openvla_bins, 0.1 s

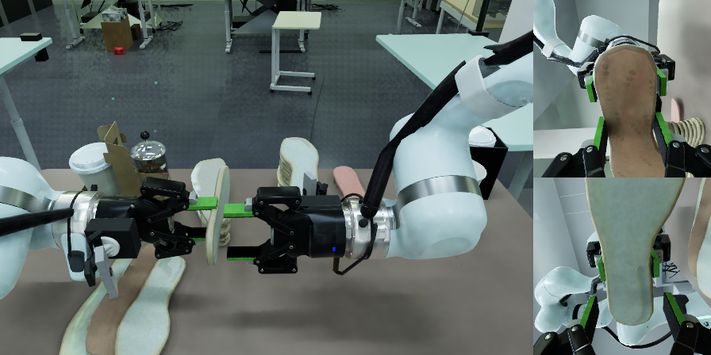R -55 80 554, -100 1 -2, 0 85 52, 76. L -81 63 584, 100 -1 1, 1 83 56, 55. Camera 562, 0 -83 -56

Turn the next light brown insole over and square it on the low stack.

124 128 128 128 129 128 217 128 128 128 128 128 128 44
